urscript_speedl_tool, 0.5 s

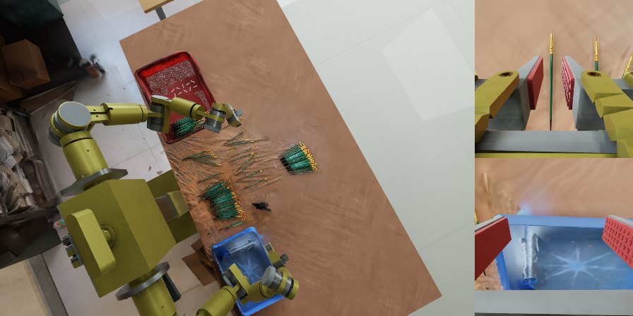R 164 1160 -364, -3 100 0, 48 2 -88, 83. L -3 1227 298, 19 98 10, 47 0 -88, 20. Camera 1287, 0 100 8, 100 0 0

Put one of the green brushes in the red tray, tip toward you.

speedl(in_tool([0.000, 0.000, 0.000, 0.00, 0.00, 0.00]), a=5) # right
rq_move(0) # right
speedl(in_tool([-0.001, 0.002, 0.010, 0.00, 0.00, 0.00]), a=5) # left
rq_move(193) # left
